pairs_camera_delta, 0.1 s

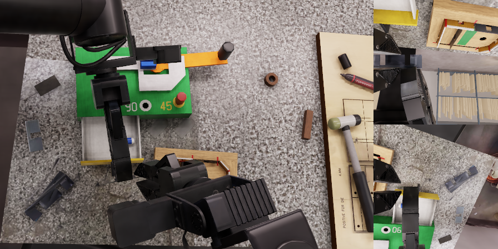R -68 88 763, -48 -5 88, -14 -98 -14, 12. L -107 80 779, 14 98 14, 24 10 -97, 22. Camera 866, 18 -23 -96

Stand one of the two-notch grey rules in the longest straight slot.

R: position x=-2 y=+0 z=+7 rotation rx=+0.0 ry=-0.1 rz=-0.1 grip=-2 | L: position x=+0 y=+0 z=+0 grip=-11
